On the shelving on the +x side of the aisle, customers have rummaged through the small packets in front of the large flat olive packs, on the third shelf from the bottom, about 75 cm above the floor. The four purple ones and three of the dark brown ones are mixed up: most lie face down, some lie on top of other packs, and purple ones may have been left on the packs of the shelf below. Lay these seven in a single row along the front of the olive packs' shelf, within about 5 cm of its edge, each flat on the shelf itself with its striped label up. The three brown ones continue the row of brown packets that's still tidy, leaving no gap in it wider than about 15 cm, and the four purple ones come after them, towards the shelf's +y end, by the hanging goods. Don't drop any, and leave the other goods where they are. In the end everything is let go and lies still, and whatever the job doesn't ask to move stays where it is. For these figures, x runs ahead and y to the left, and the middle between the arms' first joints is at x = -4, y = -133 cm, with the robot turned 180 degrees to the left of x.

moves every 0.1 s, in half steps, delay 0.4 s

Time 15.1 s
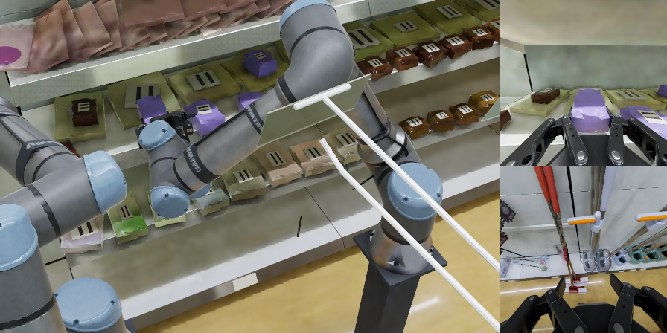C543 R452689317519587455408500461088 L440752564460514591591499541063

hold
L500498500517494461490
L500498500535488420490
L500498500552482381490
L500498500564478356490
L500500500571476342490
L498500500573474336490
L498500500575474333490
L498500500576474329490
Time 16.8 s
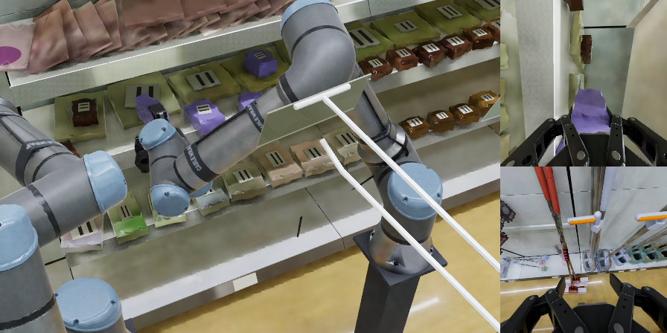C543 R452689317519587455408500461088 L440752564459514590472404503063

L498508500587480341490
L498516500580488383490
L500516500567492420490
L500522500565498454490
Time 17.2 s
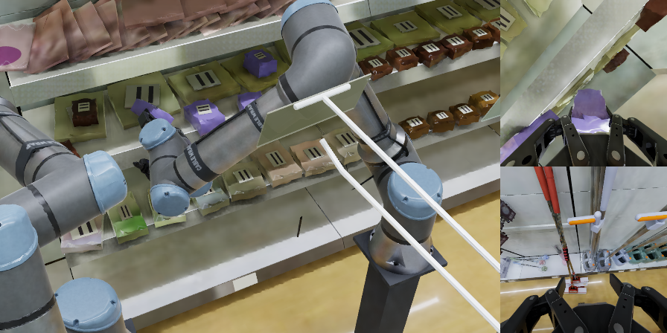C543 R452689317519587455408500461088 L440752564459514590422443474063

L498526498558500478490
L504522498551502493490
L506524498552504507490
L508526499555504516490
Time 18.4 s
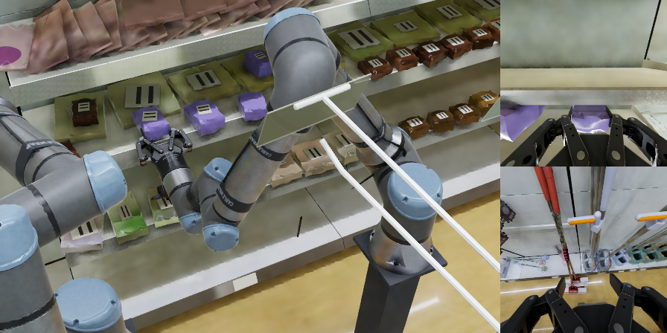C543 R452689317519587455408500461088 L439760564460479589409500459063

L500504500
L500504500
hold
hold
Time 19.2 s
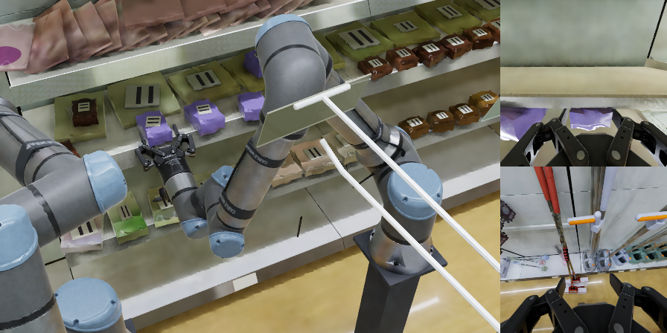C543 R452689317519587455408500461088 L440761564460476589409500459088

L498452500477500490500
L500444500475500488500
L498434500471500488500
L504436500473502488500
L502432500471500488500
L504436500475502488500
L504430498471500488500
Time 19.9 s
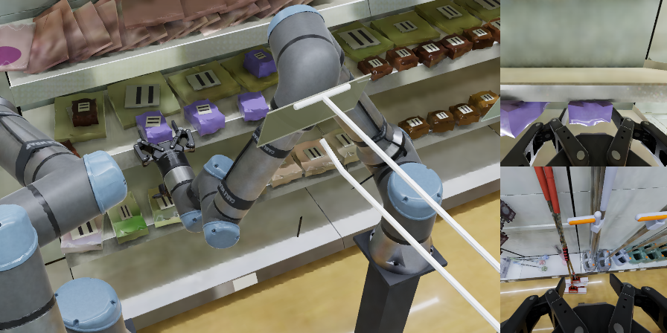C543 R452689317519587455408500461088 L439756564459486590409500459088

L504436498475502488500
L504426498469500486500
L504436498473502488500
L502450498460506535500
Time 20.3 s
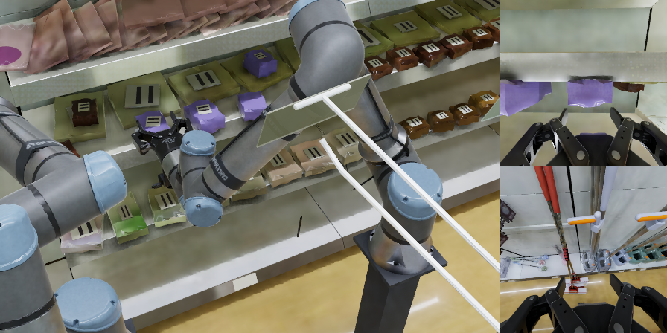C543 R452689317519587455408500461088 L439749564459498591409500459088

L502466500449512581500
L502482500436518624500
L500492500428522652500
L500498500425524665500
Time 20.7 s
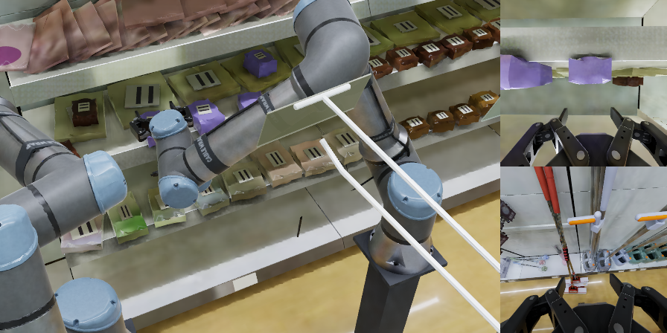C543 R452689317519587455408500461088 L439742564459511591409499459088

L500498500420526675500
L500498500418528683500
L500498500415530689500
L500498500413530695500
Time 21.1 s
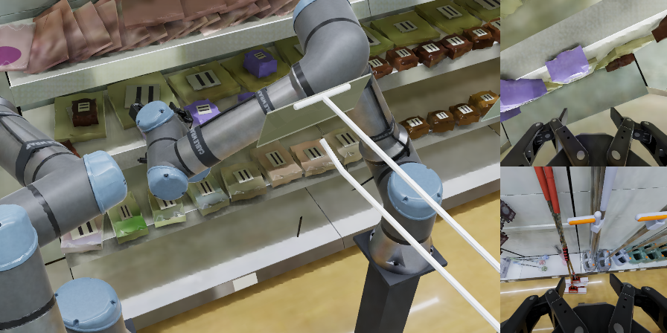C543 R452689317519587455408500461088 L440740564459514590425439475088

L500500500410532700500
L500500500408532706500
L500500500404534714500
L500500500420528677500
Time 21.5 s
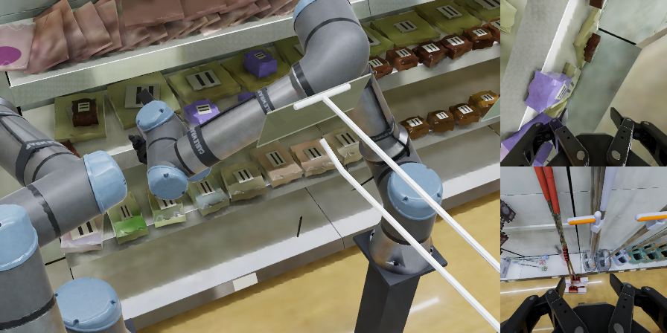C543 R452689317519587455408500461088 L440740564459514590477403505088

L500500500439522638500
L500500500455516601500
L500500500470510566500
L500500500484506537500
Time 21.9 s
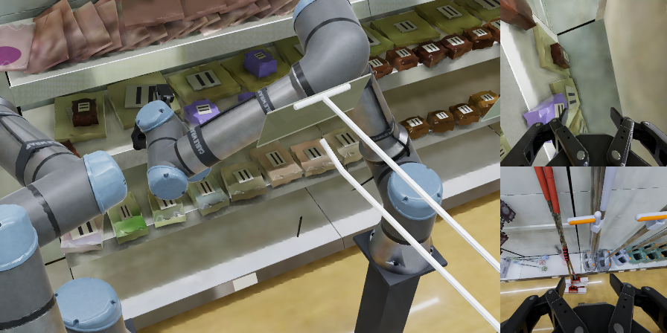C543 R452689317519587455408500461088 L440739564459514590533410529088

L500500500493502518500
L500500500497502508500
L492502499498500506500
L472504498493500510500
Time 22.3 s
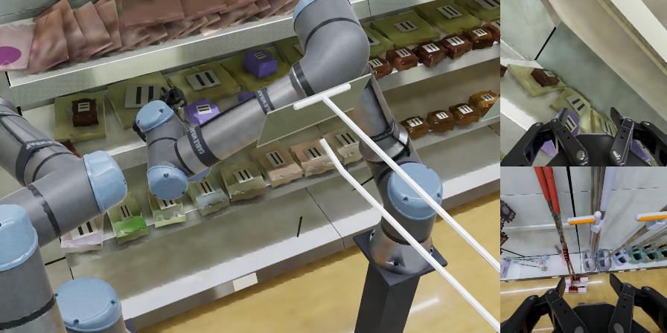C543 R452689317519587455408500461088 L440739564459514590568438540088

L440506496487500517500
L404512496478500525500
L374520494470502532500
L352528494463504540500
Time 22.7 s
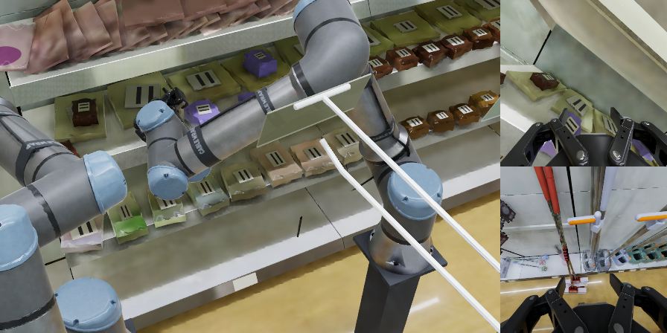C543 R452689317519587455408500461088 L439739564459514590570441540088

L340538495457506545500
L340546499453508547500
L348552502453510547500
L362554503453512545500
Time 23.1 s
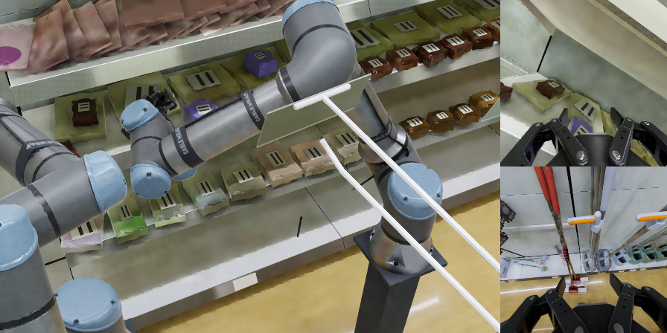C543 R452689317519587455408500461088 L425741563458519589577456546088

L381554504457512541500
L406550504462512534500
L434540504472510526500
L458528503481508517500
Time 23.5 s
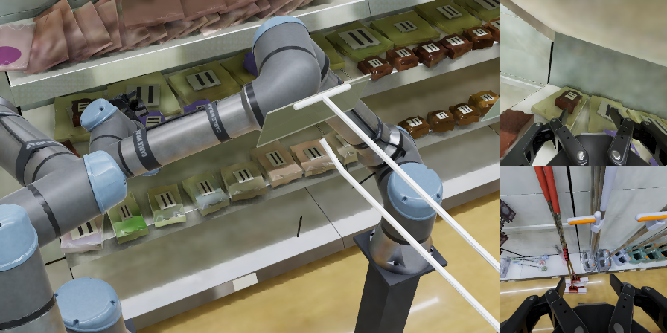C543 R452689317519587455408500461088 L406747563456528586585481550088

L476518502489504509500
L488510501494502504500
L494506502
L498504500
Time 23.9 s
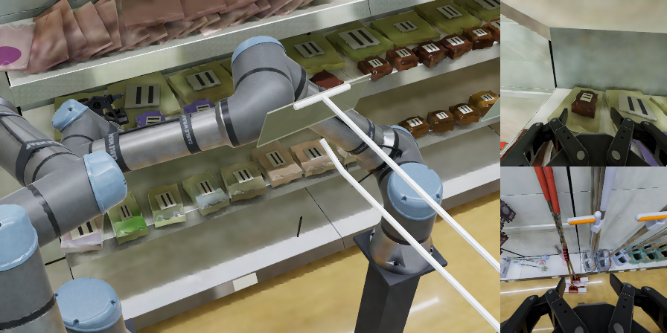C543 R452689317519587455408500461088 L397751564456533583588498547088

hold
hold
hold
L493508510500510500500
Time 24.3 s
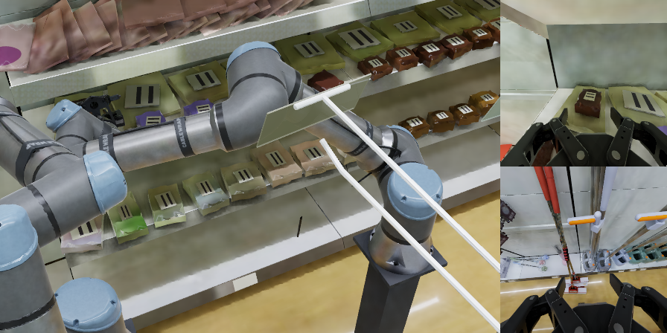C543 R452689317519587455408500461088 L396752564456534583588500547088

L491514519500520500500
L486518529500530500500
L488514527502528500500
L488516529502520500500
L490518531502512500500
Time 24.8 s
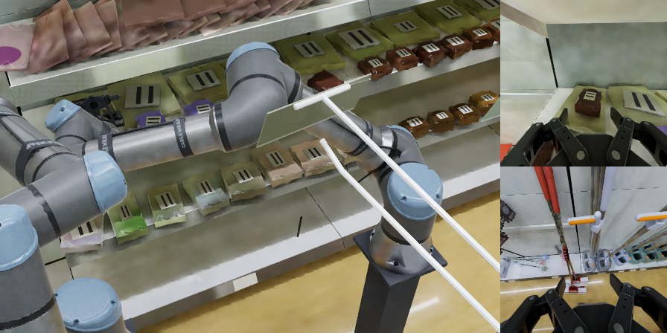C543 R452689317519587455408500461088 L396753564458535584589500545088

L490520535500506500500
L487522539
L487522541
L485522541
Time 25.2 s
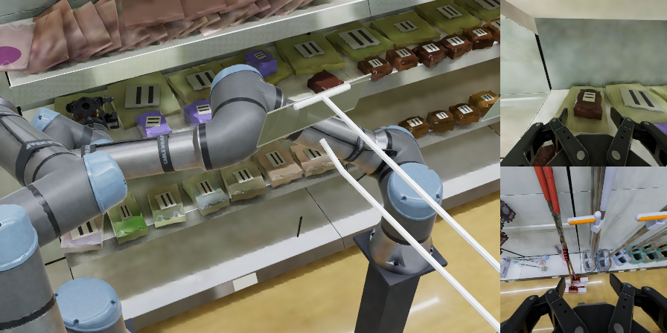C543 R452689317519587455408500461088 L394755568467534588594500535088

L485522541
L488520533
L490514523502500500460
L495510516502500500460
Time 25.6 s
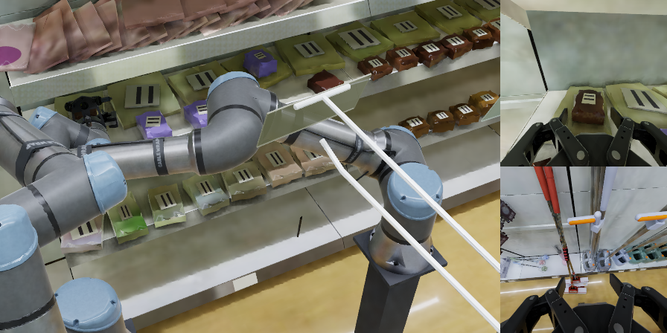C543 R452689317519587455408500461088 L392757572468535588594500534088

L495506508500500500460
L498502504
L500502502500500500460
L500502502500500500460
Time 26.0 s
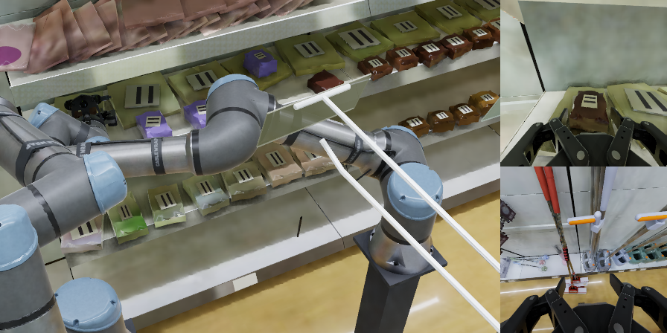C543 R452689317519587455408500461088 L391759576468534588594500534088

L500502502500500500460
L500502502500500500460
hold
hold
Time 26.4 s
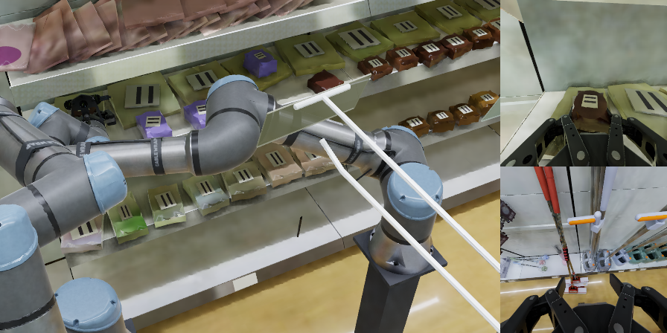C543 R452689317519587455408500461088 L391760577468534588594500534062

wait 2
L500490496504500502490
L502478494508500503490
L507468480518500505490
L510456469525500510490
L515450457531500512490
L517450451535500514490
L515460461527500512490
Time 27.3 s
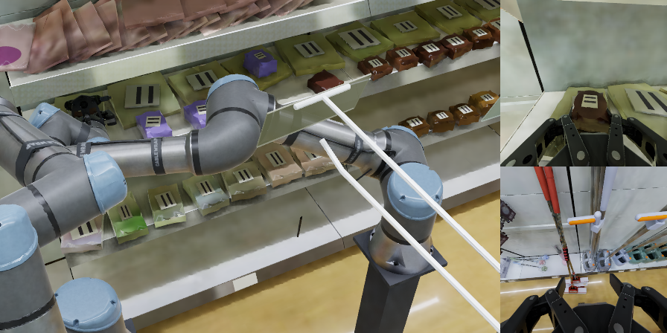C543 R452689317519587455408500461088 L391759577468533589594499534062

L512470471520502507490
L509480483512502505490
L505488490506502502490
L502490494
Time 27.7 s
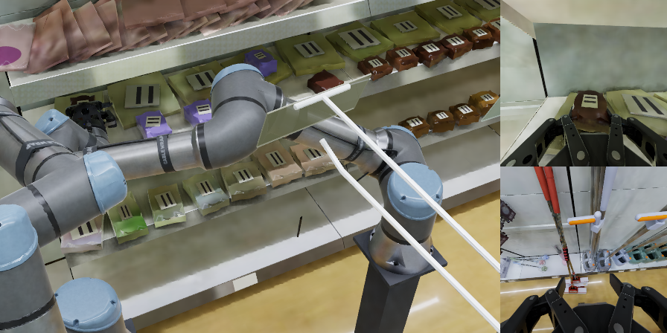C543 R452689317519587455408500461088 L392754572466519592594499534062

L502492496
L502492496
L500492498
L500492498
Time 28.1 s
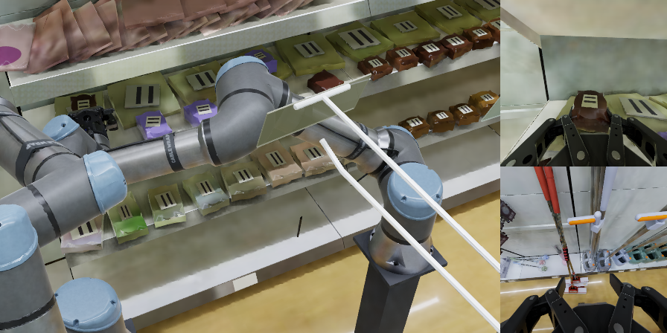C543 R452689317519587455408500461088 L393753570467514593594499534062

L500492498
L500492498
L500492498
L500492498
L500494498
L500494498
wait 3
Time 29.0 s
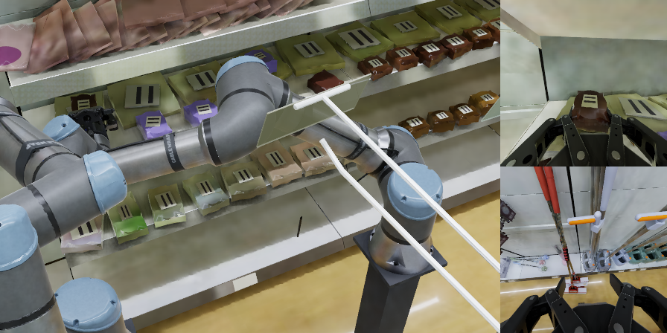C543 R452689317519587455408500461088 L393752570467514593594500533062

hold
hold
L504498500
L514490503
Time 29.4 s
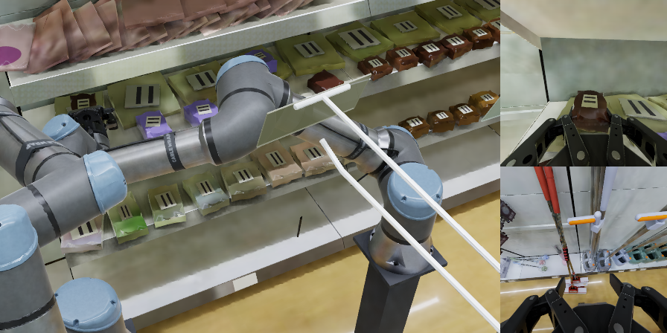C543 R452689317519587455408500461088 L394751570467514593594500533061

L528476508500498500490
L549460513
L571444521498496500490
L596430528
L624420532
L650414536498496500490
L676414538
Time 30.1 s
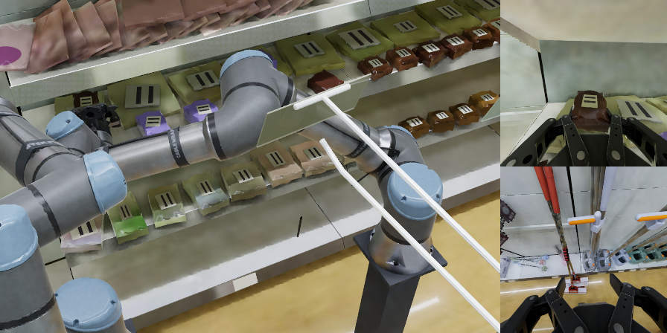C543 R452689317519587455408500461088 L399747571466514593594500534061

L700420537496496500490
L722430537
L740442536496496498490
L754456533
